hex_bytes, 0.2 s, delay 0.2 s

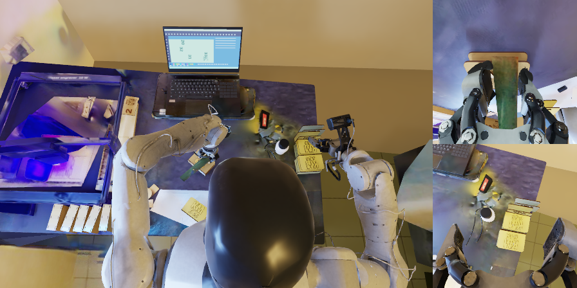R 399 906 412, -21 57 80, 97 1 25, 120. L -23 1147 408, -6 100 -7, 76 0 -65, 35. Camera 1195, 1 93 38, 100 -1 0

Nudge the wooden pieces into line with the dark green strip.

8008008008008008000007CD7FD800800800800FFF
